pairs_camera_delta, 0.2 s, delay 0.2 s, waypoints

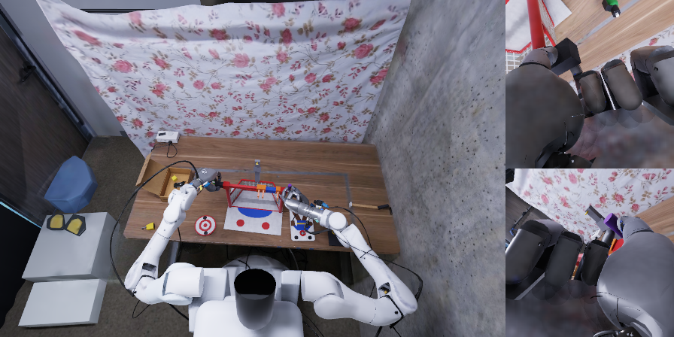R 178 93 1316, -14 -82 55, 99 -13 6, 10, tips -35 -152 231, -37 -171 232, -13 -139 139, 5 -144 129, 24 -149 124. L -170 81 1387, 24 44 86, -5 -88 46, 18, tips -53 154 222, -53 181 224, -25 148 130, -6 152 122, 13 163 111. Camera 1426, -1 -57 -82

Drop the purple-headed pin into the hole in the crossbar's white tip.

R: position x=+0 y=+0 z=+0 rotation rx=+0.4 ry=-0.9 rz=+0.4 grip=-10 thumb thumb_x=+0 thumb_y=+0 thumb_z=+0 | L: position x=+0 y=+0 z=+0 rotation rx=-0.4 ry=+0.2 rz=+0.1 grip=-18 thumb thumb_x=+0 thumb_y=+0 thumb_z=+0 index index_x=+0 index_y=+0 index_z=+0 middle middle_x=+0 middle_y=+0 middle_z=+0
